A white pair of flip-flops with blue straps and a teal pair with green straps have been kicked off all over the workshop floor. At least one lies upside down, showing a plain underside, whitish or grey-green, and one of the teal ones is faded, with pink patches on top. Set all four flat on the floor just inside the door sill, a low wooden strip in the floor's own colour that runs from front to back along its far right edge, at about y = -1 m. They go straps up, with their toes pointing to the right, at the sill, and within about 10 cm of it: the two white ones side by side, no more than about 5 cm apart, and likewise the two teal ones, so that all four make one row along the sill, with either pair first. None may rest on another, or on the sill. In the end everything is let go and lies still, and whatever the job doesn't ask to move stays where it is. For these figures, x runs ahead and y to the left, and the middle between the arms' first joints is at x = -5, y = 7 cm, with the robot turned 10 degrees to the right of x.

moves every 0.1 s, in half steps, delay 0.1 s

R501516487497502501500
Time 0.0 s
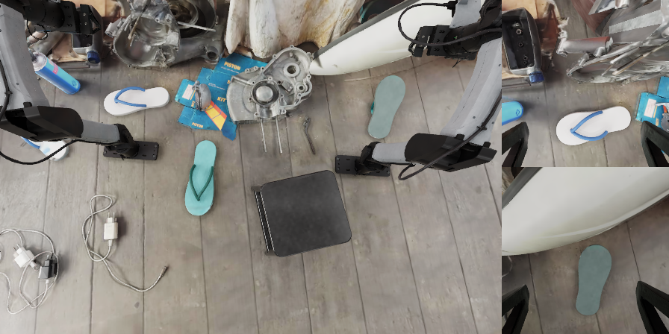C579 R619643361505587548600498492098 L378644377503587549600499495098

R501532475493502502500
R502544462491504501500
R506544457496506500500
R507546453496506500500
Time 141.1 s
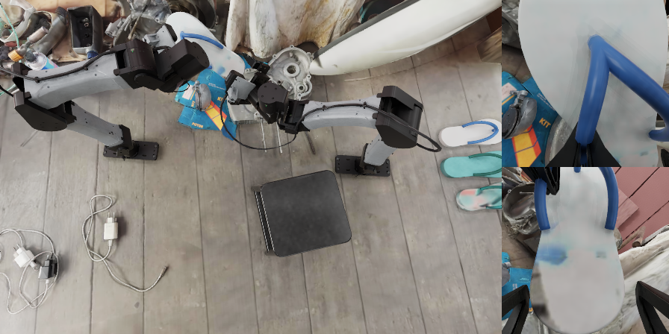C579 R484660355441511580556434550097 L457652359517563576577444530005

R482500514 L495482502508496497495
R489502511 L495482502506496496495
R491504512 L495484502506496496495
R491504512 L497486503503496497495
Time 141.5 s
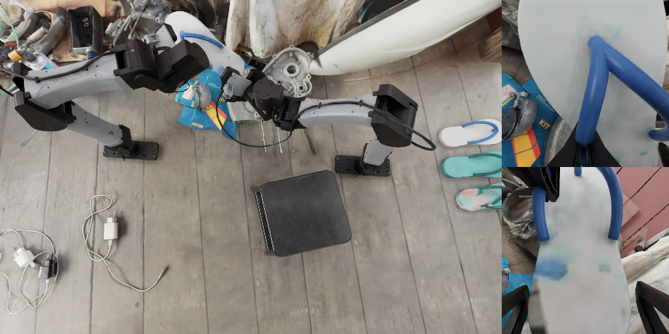C579 R481659357441510580556434550097 L457652359516562577577444530005

R489504511 L497486501
R490504509 L497488501
R492506510 L499486502
R496506509 L499486502
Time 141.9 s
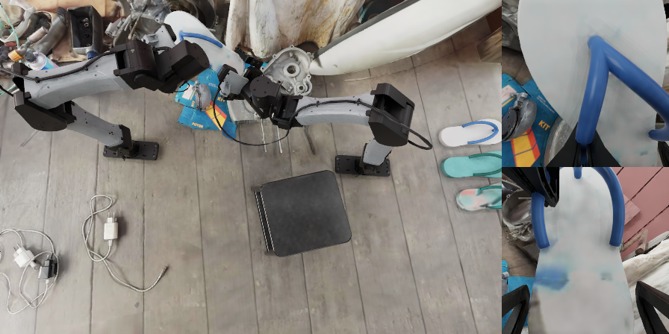C579 R479658358441510580556434550097 L457651359515562577577443530005

R500508506 L499486502
R502510505 L499486502
R500510504 L499486502
R502510505 L499486502
R500510504 L499486502
R502510505 L499486502
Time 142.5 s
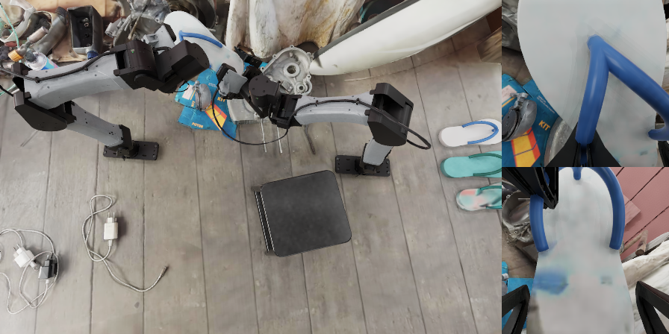C579 R479658358441510580556434550097 L457651359515562577577443530005

R502510505 L502490501
R502510505 L500494500
R502510505 L500496500
R502510505 L500496500
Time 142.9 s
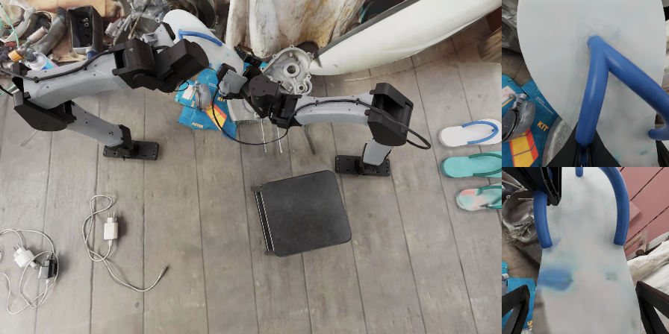C579 R479658358441511580556434550097 L457650359515561578576443530005

R500508504 L500496500
R499504502 L500496500
R500502500 L500496500
L500496500
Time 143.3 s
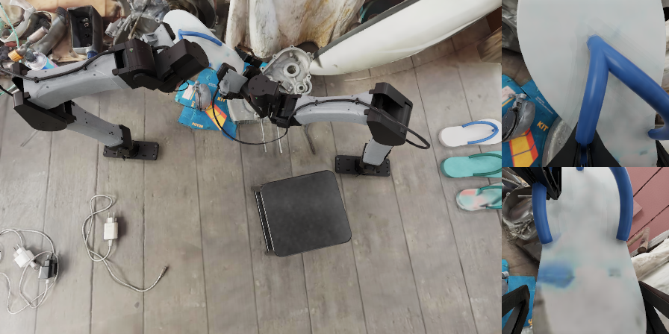C579 R479659359441512580556435551097 L457650359515561578576442530005

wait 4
R499494504
R495488507
R495488507500500500460
R499492504499500502460
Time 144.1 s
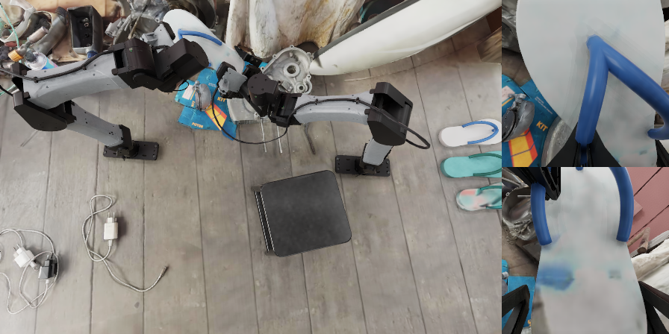C579 R479658359441512580556435551087 L457650359515561578576442530005

R498500499500500500460
R500500500500500500460
R500500500500500500460
R498500499500500500460
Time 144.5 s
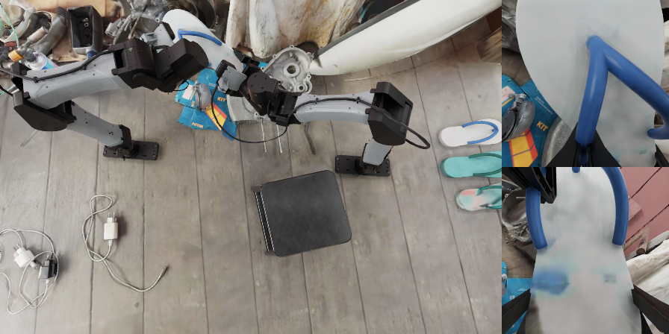C579 R479658360441512580556435551075 L457650359515561578576442530005

R500500500 L500500500501500498540
L500500500501500498540
L501500498500502500526
R500496500
